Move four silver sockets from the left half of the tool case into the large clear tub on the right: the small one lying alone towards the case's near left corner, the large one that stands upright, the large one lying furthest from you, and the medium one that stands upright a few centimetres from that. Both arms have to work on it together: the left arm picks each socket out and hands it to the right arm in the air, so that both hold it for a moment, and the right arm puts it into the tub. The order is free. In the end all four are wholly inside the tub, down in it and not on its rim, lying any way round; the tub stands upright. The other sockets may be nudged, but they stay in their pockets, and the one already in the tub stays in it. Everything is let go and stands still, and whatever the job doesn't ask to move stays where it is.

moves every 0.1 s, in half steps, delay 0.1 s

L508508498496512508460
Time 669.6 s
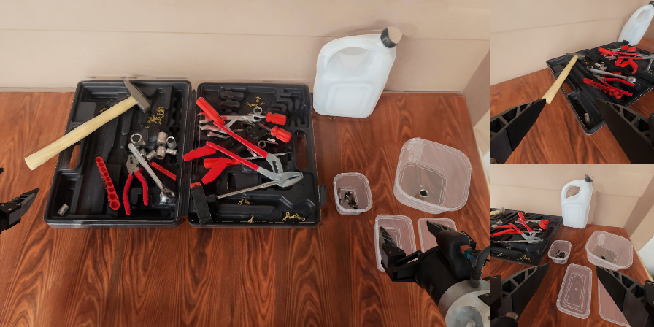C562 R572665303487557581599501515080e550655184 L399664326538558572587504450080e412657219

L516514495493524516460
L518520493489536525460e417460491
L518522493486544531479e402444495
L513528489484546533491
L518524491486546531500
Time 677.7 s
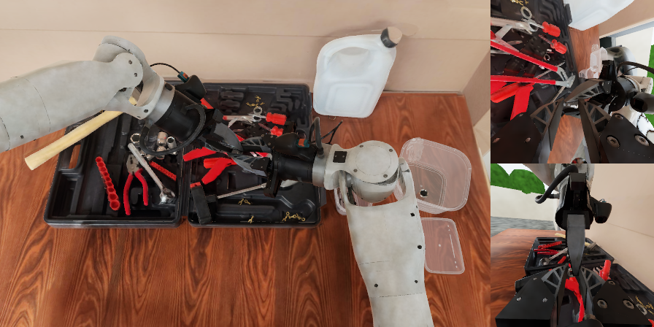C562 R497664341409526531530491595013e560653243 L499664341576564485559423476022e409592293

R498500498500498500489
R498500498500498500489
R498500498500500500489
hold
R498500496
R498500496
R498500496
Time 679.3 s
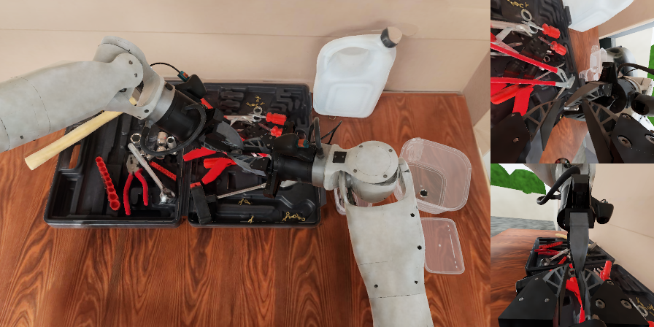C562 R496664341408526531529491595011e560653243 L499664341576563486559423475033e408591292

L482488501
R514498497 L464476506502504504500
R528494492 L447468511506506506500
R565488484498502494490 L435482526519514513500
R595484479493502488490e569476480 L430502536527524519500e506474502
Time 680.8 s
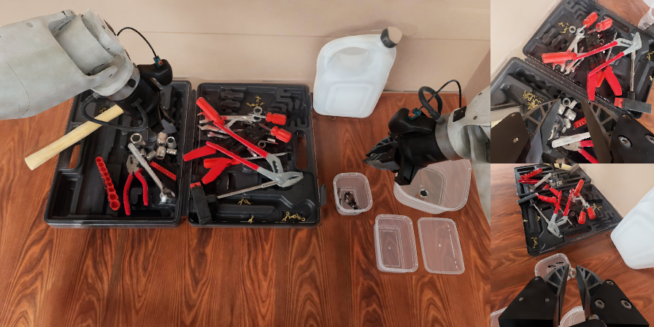C562 R566669339450584521541501591011e591624248 L463674362534594510546492412033e410580292

R623508513488508471490e506444534 L496556492508510508500
R605520510493506478490e502456528 L497540490
R576520506497504488490 L498520496
R542514504 L498510496
R512508503 L498504498
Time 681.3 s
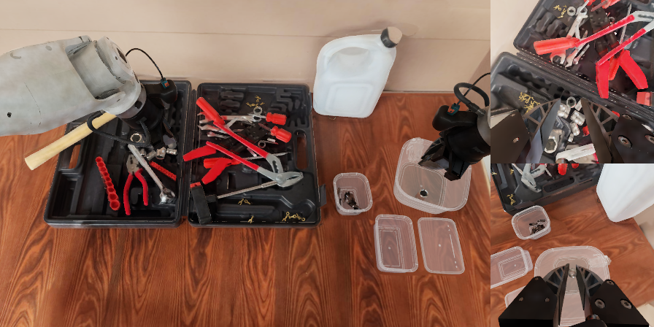C562 R593674340469594515545500589011e592614254 L462683362530594514541500409033e411583293

R504502502 L498504498
L498504498
R502498502 L498504496
L498504496
L498504496
L498504496
L498504496
L498504496
L498504498
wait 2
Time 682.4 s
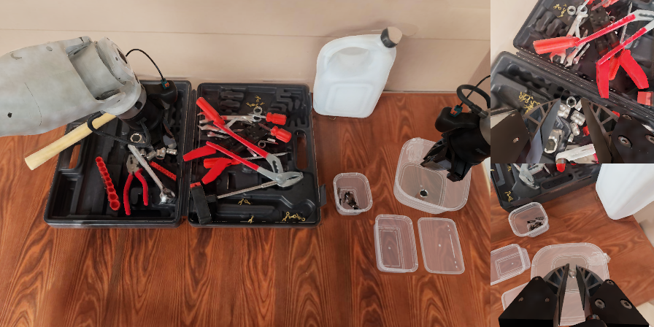C562 R594675340469594516545500589011e591615255 L462683362530594514541500409033e411583293

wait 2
R498510500 L498500500500500500492
R494520500 L500500500500500500492
R488546497498500498490 L500506500500500500495
R484568495 L502512500
R486572493 L502518500
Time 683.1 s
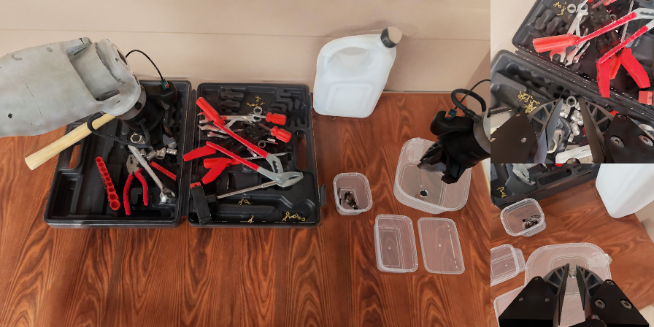C562 R593680341470594517546499589011e591616255 L461684362530594514541500409026e411584293

R490568493e492510504 L502522500
R492548494e496502504 L502520500
R500528498 L502518500
R498508502 L502508502
R496504500
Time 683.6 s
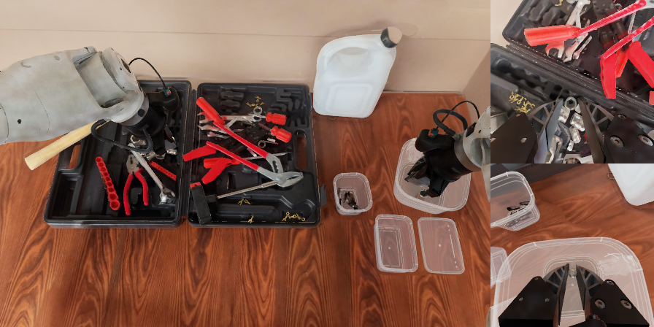C562 R592692340470594516545500589011e589619256 L461689362530595514541500409026e412586294

hold
hold
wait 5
R498500498500500500523 L500500500500500500475
R500500498500500500523 L500500500500500500475
R500502500500500500517 L500500500500500500483
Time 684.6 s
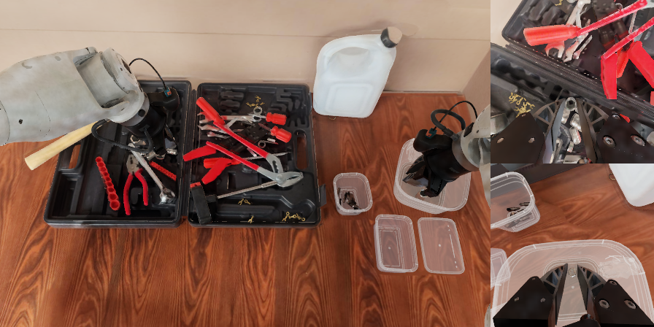C562 R591692340470594515545500589023e589619256 L462689362530594514541500409018e412586294

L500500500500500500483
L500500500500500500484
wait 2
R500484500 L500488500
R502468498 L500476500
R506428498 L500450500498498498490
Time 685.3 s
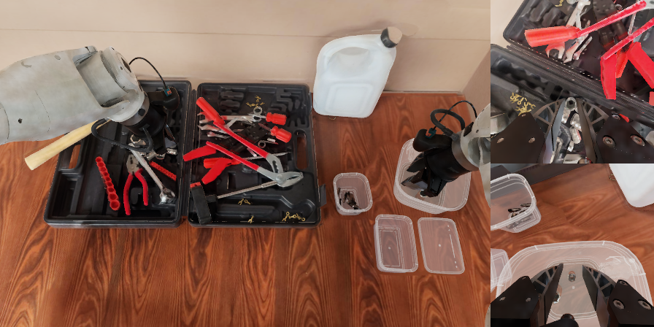C562 R591692340470594515545500589032e589619256 L462689362530594514541500409018e412586294

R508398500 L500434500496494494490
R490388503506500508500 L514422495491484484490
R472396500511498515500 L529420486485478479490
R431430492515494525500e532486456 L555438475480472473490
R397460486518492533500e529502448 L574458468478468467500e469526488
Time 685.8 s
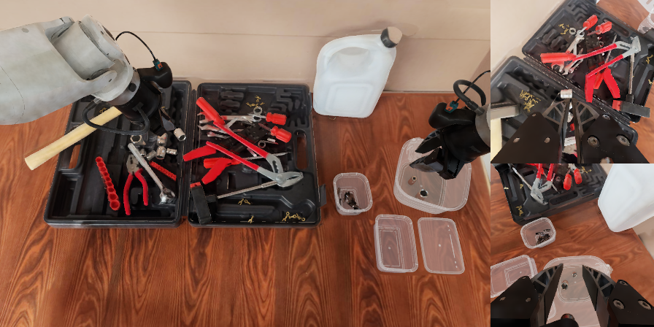C562 R584668340461590519544500590032e595613251 L466671360539591509552486416001e407580291

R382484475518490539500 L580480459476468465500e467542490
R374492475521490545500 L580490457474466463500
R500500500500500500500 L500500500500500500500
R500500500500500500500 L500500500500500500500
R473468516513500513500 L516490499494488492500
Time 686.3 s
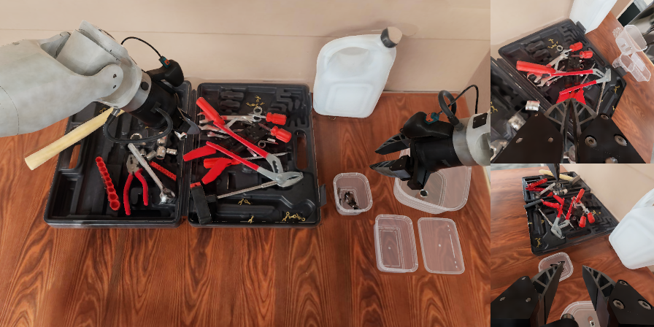C562 R565663338441576527539498592032e598616243 L479667355555583508563465430000e403585289

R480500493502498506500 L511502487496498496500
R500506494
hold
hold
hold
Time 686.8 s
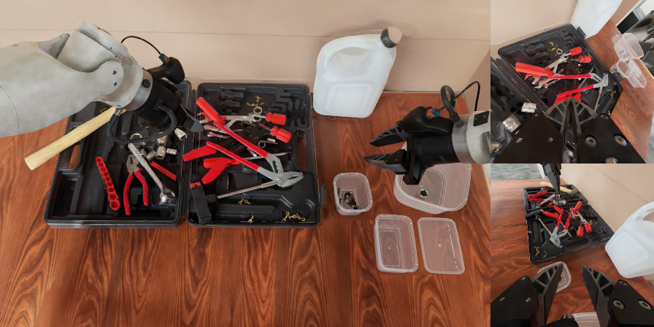C562 R562662339437572529539496592032e598616242 L481666354557582508564462433000e403586289

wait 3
L488504509502502506531
L477510519507504510531
L456520537516512527522
L439526548525520545500
L450534543524518543500
L464546532520516537500
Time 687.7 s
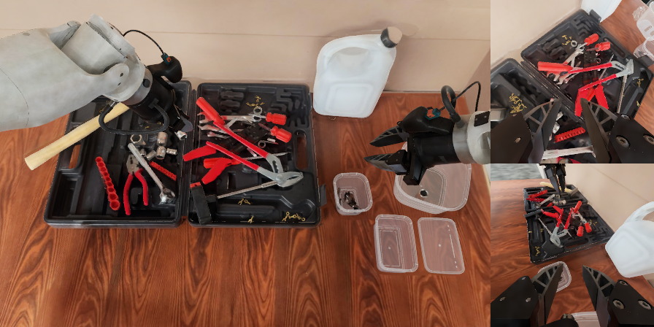C562 R562662339437572529539497592032e598616242 L471671361538591514562486423031e407584291

L479548513511510521500
L494540502504502508500
L494522500
L498508500e508496504
Le508492502
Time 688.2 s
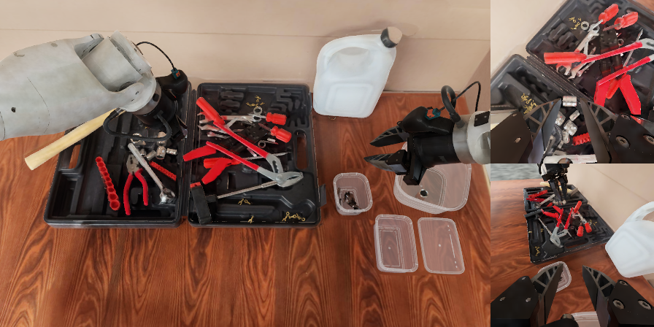C562 R562662339437572529539497592032e598616242 L468680364527594519558499419031e411585293

L498498504
L498498504
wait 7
L500506500
L500514500
L498524498
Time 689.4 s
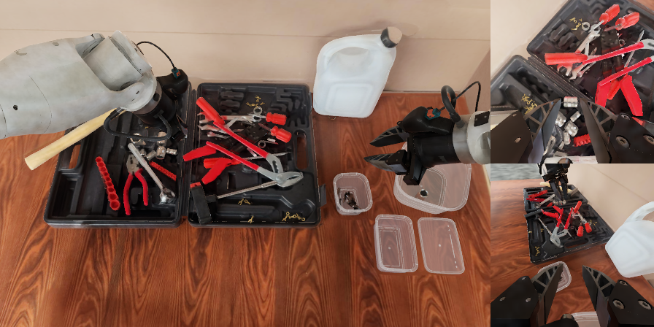C562 R562662339437572529539497592032e598616242 L467680365527594520558500419031e412584294

L498528498
L498526498
L500522498
L498514498
L498508498
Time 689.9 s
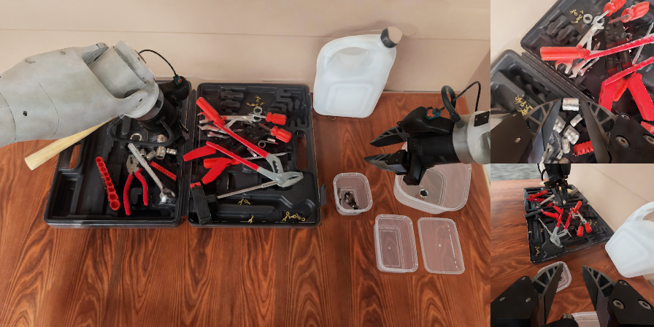C562 R562662339437572529539497592032e598616242 L467685365527594519559500419031e413587294

L500504498
L500504498
hold
hold
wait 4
L500500498498500500469
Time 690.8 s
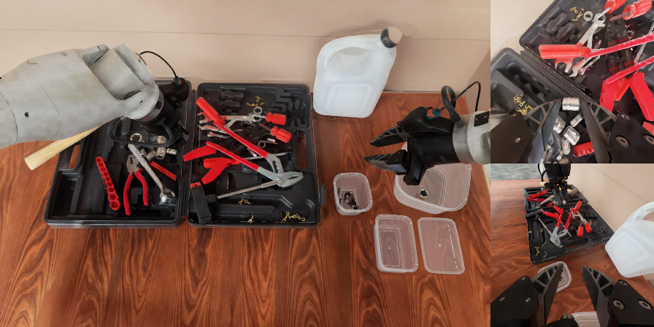C562 R562662339437572529539497592032e598616242 L467686365527594519559500419031e413587294

L500500498498500500469
L498500500500500500478
L498500500500500500478
L500500500500500500478
R494500500 L500488500
R486500499500498502500 L498474500
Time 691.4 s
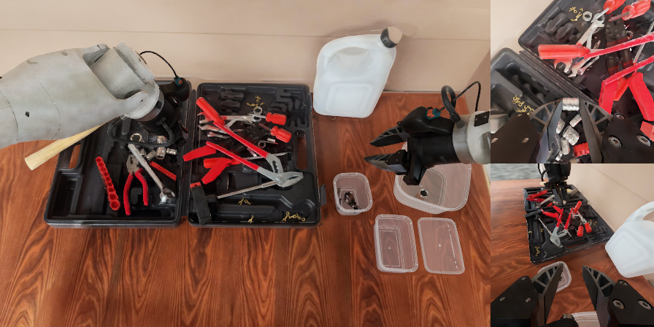C562 R562661339437572529539497592032e598617241 L467686364527595519558499419024e413587294

R468498494502496508500 L500444500498498496490
R453498491505496512500 L500422500494496492490
R433502486509494518500 L520416495487488485490
R419502481511492525500 L535420486483484479490
R411506477512492531500 L560446469474480471490
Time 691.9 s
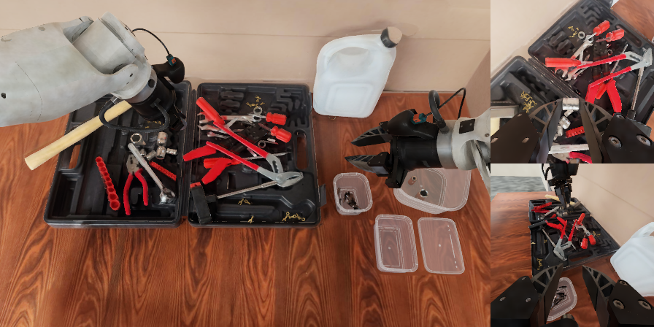C562 R550659338429563531537495593032e598620239 L470671362533594512562488423024e411582293

R409508477512490533500 L578468460470474466490
R403514481512490533500 L585490451466474466490
R401514489514490533500 L585496447464474464490e502522504
R402518499512490529500 L587498447464474464490e502522502
R408520511507494526500 L587500443464474466490
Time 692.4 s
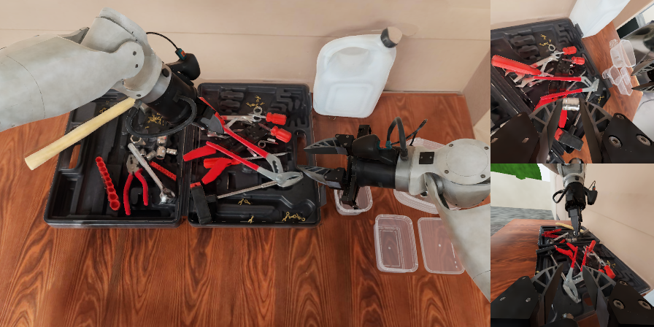C562 R528660335412536532531492595032e594629236 L491664351560580498568448449024e410585293

R423518514505496516500 L589500443468478470490
R437516516502498508500 L585500445474482473490
R455510515e469526518 L560500461483490483490
R465506512e473520516 L538500470490496493490
R470506508 L519496489
